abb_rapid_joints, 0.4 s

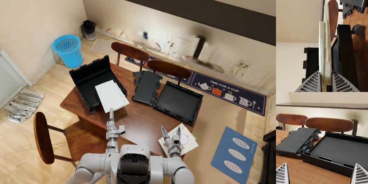R joints -128 4 7 -163 5 -17 7, 336 -249 213, 93 2 -38, 1 -100 -3, 119. L joints 82 33 40 -134 83 60 0, 451 208 195, 98 17 -10, -9 -7 -99, 19. Camera -142 -9 1416, 54 1 -84, 6 -100 2
T_ROB_R: MoveAbsJ [-127.8,3.6,7.2,-162.5,5.5,-16.9,6.6], vmax, fine, tool0;
T_ROB_R: g_MoveTo 118.7;
T_ROB_L: MoveAbsJ [82.3,32.8,39.7,-134.2,82.8,59.8,0.2], vmax, fine, tool0;
T_ROB_L: g_MoveTo 19.5;

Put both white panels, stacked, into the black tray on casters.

T_ROB_R: g_MoveTo 118.6;
T_ROB_L: MoveAbsJ [78.0,32.0,34.9,-132.3,79.1,59.1,-4.2], vmax, fine, tool0;
T_ROB_L: g_MoveTo 0.0;
